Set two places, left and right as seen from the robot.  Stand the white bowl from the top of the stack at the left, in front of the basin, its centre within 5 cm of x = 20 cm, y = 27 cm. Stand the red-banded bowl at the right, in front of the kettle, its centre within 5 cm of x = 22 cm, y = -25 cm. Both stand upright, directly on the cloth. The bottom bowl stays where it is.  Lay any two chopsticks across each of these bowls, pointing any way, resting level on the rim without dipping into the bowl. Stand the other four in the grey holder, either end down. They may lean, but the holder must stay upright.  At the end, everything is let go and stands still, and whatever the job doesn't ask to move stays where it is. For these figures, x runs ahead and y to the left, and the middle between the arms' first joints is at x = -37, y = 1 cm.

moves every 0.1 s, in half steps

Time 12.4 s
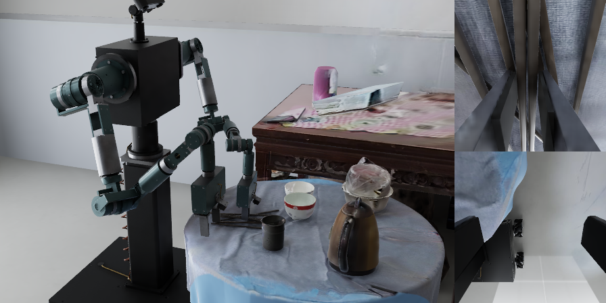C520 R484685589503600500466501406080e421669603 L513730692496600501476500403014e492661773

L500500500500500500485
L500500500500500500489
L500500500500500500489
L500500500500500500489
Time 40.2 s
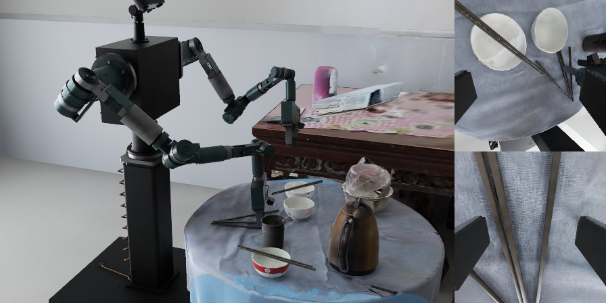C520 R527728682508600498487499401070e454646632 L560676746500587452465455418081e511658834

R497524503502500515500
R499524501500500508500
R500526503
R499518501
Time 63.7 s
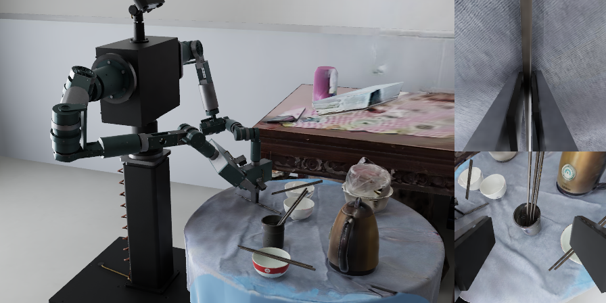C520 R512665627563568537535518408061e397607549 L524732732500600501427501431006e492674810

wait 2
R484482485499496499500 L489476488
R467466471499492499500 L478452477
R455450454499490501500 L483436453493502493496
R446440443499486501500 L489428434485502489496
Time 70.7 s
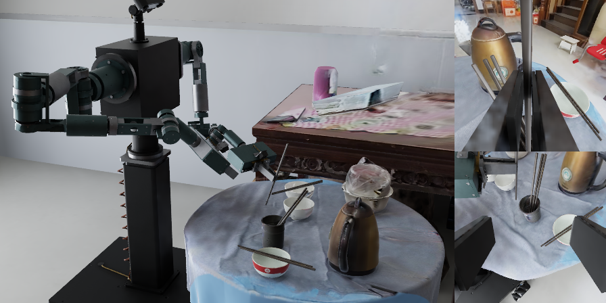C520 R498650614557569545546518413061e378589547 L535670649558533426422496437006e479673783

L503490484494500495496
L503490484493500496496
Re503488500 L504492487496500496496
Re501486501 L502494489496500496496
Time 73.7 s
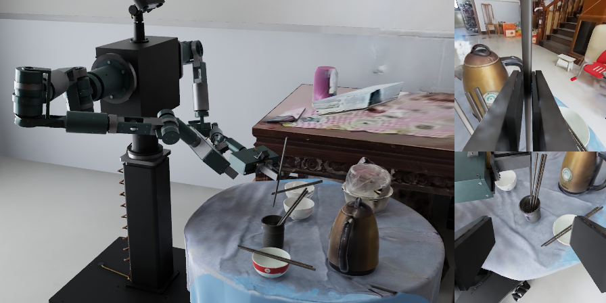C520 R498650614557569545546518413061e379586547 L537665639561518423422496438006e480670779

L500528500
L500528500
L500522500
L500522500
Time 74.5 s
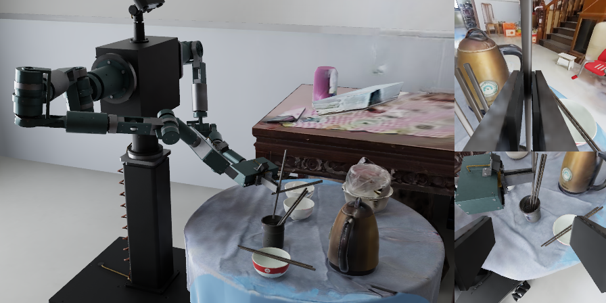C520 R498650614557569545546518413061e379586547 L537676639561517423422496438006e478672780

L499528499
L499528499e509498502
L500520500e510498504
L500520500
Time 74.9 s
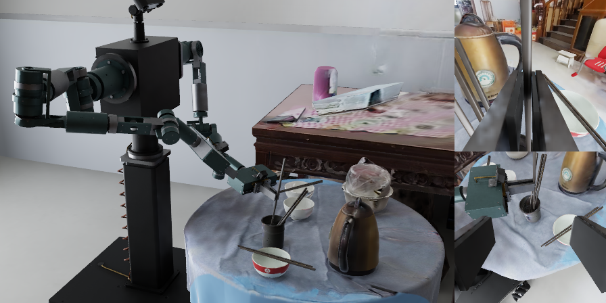C520 R498650614557569545546518413061e379586547 L536683639561518422422495438006e478672780

L500526500
L499528499
L500526500
L500526500
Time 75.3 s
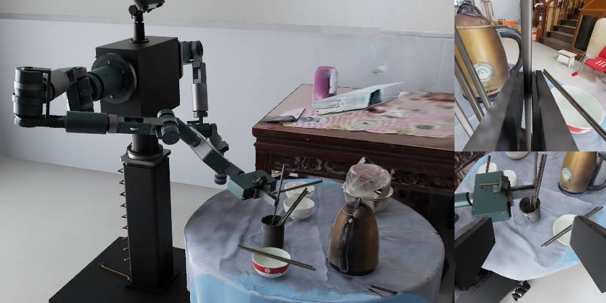C520 R498650614557569545546518413061e379586547 L536688639561518423422495438006e478671780

L499528499
L500528500499500499496
L501520499
L501520499
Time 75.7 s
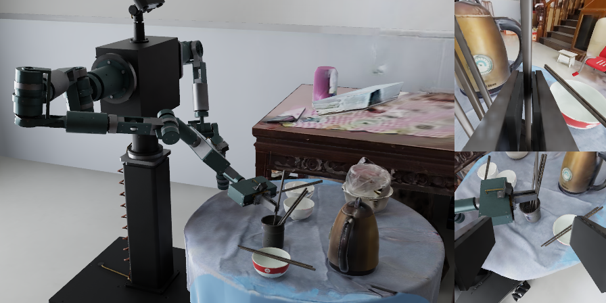C520 R498650614557569545546518413061e379586547 L536693639561517423422495438006e479671780

L499524499
L499526499
L500526500
L500520500e494500495
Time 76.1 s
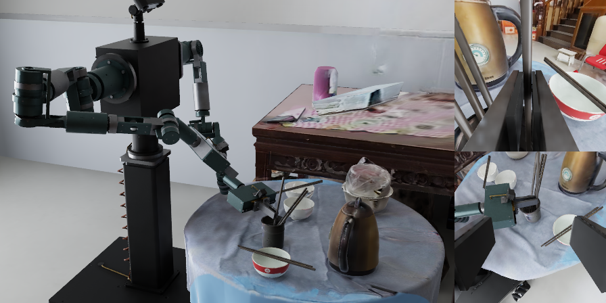C520 R498650615557569545546518413061e379586547 L536699639561517422422495438006e481670779

L500510500e490502496
L500506500
L500504500500500500518
L500500500500500500518
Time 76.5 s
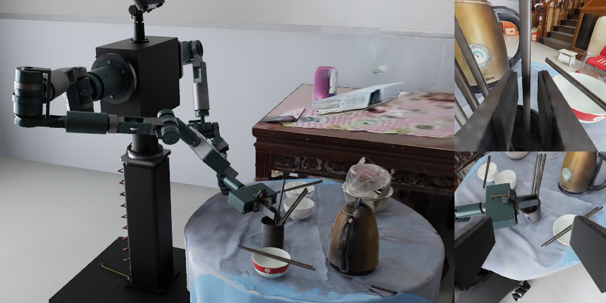C520 R498650615557569545546518413061e379586547 L537699639561516422422496438019e480670778

L500500500500500500508
hold
hold
hold
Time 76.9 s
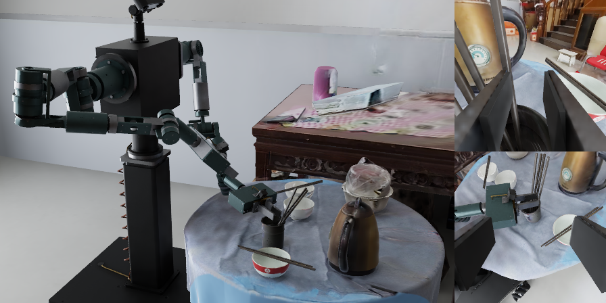C520 R498650615557569545546518413061e379586547 L537699639561516422422496438023e479670779

L491490513506500505500
L480478525510502509500
L467466540515502513540
L459460552519500517540
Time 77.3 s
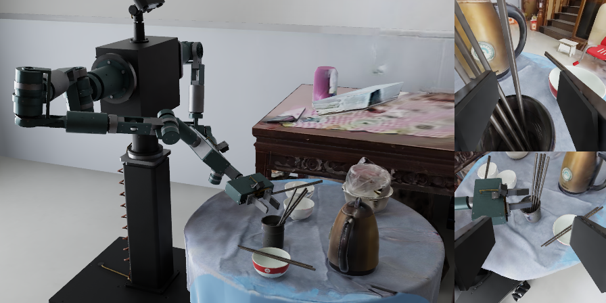C520 R498650615557569545546518413061e379586547 L532694645559529424422496438054e471675783

L451454555521502519536
L452452551519504517518
L464458540516502512500
L473466530512502508500
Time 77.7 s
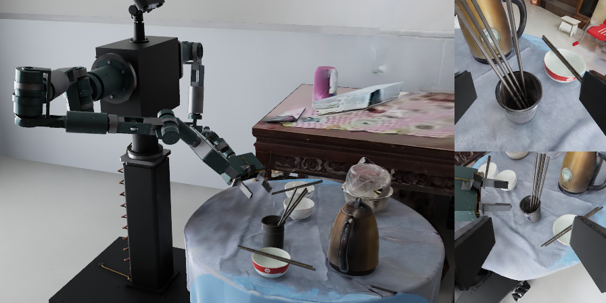C520 R498650615557569545546518413061e379586547 L523686656554546429422496438081e470677788

L487484515504502504500
L496494502
hold
hold
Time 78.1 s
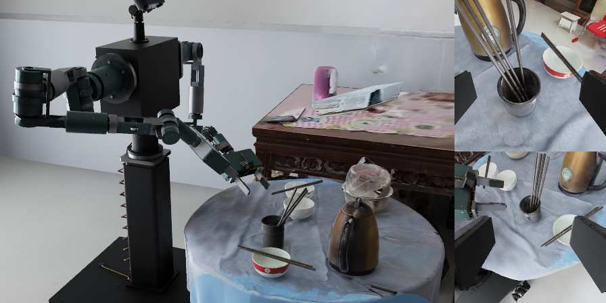C520 R498650615557569545546518413061e379586547 L522685657553548430422496438081e471677788

hold
hold
hold
hold
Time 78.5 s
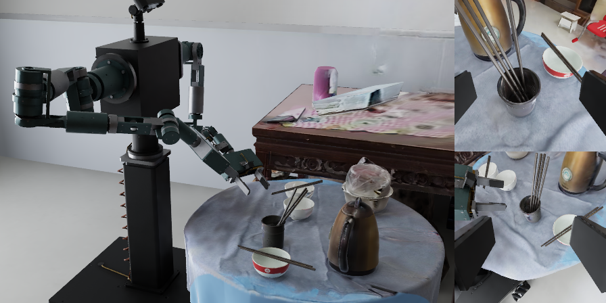C520 R498650615557569545546518413061e379586547 L522685657553548430422496438081e471677788

hold
hold
hold
hold
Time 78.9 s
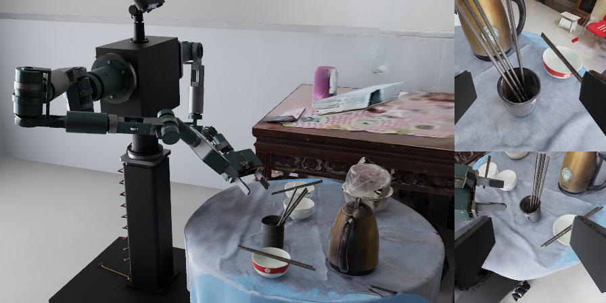C520 R498650615557569545546518413061e379586547 L522685657553548430422496438081e471677788

hold
hold
hold
hold
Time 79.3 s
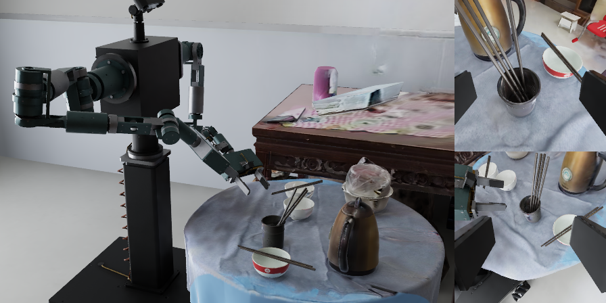C520 R498650615557569545546518413061e379586547 L522685657553548430422496438081e471677788

done
